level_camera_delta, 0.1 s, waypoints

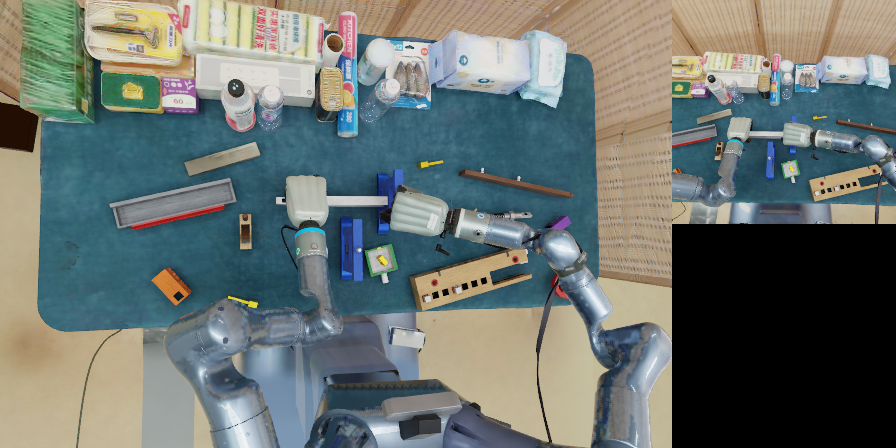R 307 832 66, -1 100 1, -100 -1 0, 19, tips -16 98 113, -35 115 139, -40 78 98, -55 78 85, -68 79 71. L 120 865 86, 22 97 2, 2 -2 100, 34, tips -5 96 120, 12 122 147, 17 79 86, 33 80 75, 51 81 70. Camera 948, 20 98 4, 98 -20 0

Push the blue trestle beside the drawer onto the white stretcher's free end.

R502504497499501499481t500500500i500500500 L521432462516561509508t500500499i500499500
